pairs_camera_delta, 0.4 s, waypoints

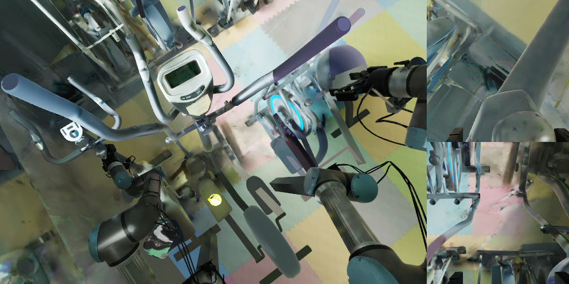R 419 -191 705, -30 -22 93, -80 59 -12, 88. L -616 58 1215, -63 -42 66, -35 90 25, 87. Camera 2074, 0 -19 -98

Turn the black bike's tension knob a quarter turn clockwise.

L: position x=+3 y=-5 z=+0 rotation rx=-1.0 ry=-0.9 rz=+1.2 grip=+1
